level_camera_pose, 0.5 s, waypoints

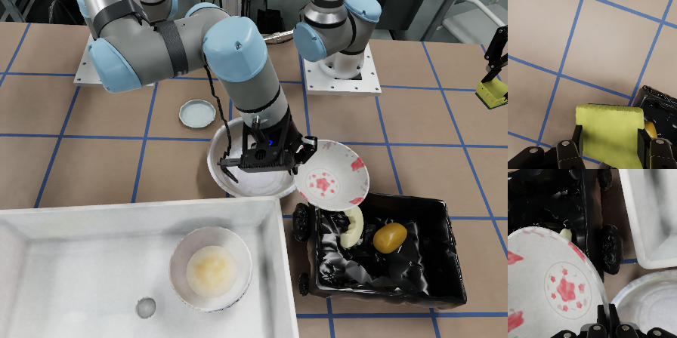R 113 566 332, 40 92 -4, -91 40 12, 6. L 485 431 439, 0 100 1, 36 1 -93, 47. Camera 798, 5 86 50, 100 -6 0
R528641333540592496409540512006 L621608360500600501536501407047

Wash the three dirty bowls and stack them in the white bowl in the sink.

R560643312546589497412546508000 L621608360500600500536501407007
